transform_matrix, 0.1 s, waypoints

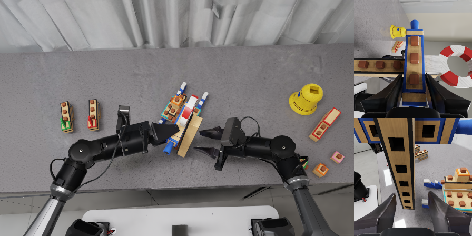R 243 -71 185, 29 88 -37, 93 -35 -11, 49. L 239 7 274, 30 -94 -17, 6 -16 99, 31. Camera -6 -8 888, 42 1 -91, -2 -100 -2
right matrix: 0.231 0.928 0.292 0.243 0.307 -0.354 0.883 -0.071 0.923 -0.115 -0.366 0.185; gripper: 0.049
left matrix: 0.952 0.065 0.299 0.239 0.305 -0.159 -0.939 0.007 -0.013 0.985 -0.172 0.274; gripper: 0.031

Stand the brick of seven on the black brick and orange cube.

right matrix: 0.240 0.922 0.306 0.247 0.303 -0.370 0.878 -0.072 0.922 -0.118 -0.368 0.183; gripper: 0.050
left matrix: 0.938 0.064 0.340 0.252 0.346 -0.168 -0.923 0.008 -0.002 0.984 -0.180 0.271; gripper: 0.000
